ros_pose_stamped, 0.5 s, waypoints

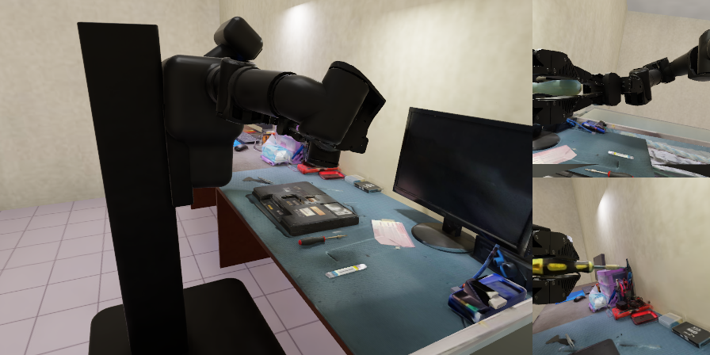R 343 -21 275, 41 91 -7, -20 1 -98, 23. L 311 -16 282, 6 -100 0, -17 -1 -99, 25. Camera -247 -1026 500, 36 88 -32, 93 -38 0
right_pose: {position: {x: 0.3433, y: -0.0209, z: 0.2754}, orientation: {x: -0.698, y: 0.222, z: -0.082, w: 0.676}}
right_gripper: {position: 0.0233}
left_pose: {position: {x: 0.3107, y: -0.0162, z: 0.2816}, orientation: {x: 0.079, y: -0.702, z: 0.706, w: 0.040}}
left_gripper: {position: 0.0248}

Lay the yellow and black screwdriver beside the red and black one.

right_pose: {position: {x: 0.3461, y: -0.0283, z: 0.2714}, orientation: {x: -0.700, y: 0.227, z: -0.088, w: 0.671}}
right_gripper: {position: 0.0000}
left_pose: {position: {x: 0.3115, y: -0.0147, z: 0.2789}, orientation: {x: 0.085, y: -0.706, z: 0.702, w: 0.039}}
left_gripper: {position: 0.0423}
